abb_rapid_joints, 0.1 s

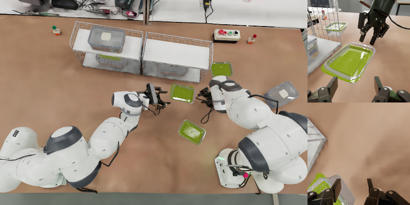R joints 100 18 -73 -156 107 151 -17, 385 -364 41, 27 36 -89, -73 -53 -43, 51. L joints 78 -53 -135 -110 -150 131 128, 372 -142 71, 19 -88 -43, -97 -22 4, 70. Camera -2 0 1176, 29 -5 -95, 1 -100 5
T_ROB_R: MoveAbsJ [99.8,18.1,-72.8,-156.3,107.0,151.3,-17.4], vmax, fine, tool0;
T_ROB_R: g_MoveTo 51.1;
T_ROB_L: MoveAbsJ [77.9,-52.9,-134.6,-110.4,-150.3,131.5,128.3], vmax, fine, tool0;
T_ROB_L: g_MoveTo 69.8;

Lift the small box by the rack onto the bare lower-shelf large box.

T_ROB_R: MoveAbsJ [101.6,14.1,-79.0,-159.6,109.2,146.8,-45.0], vmax, fine, tool0;
T_ROB_R: g_MoveTo 51.5;
T_ROB_L: g_MoveTo 70.4;
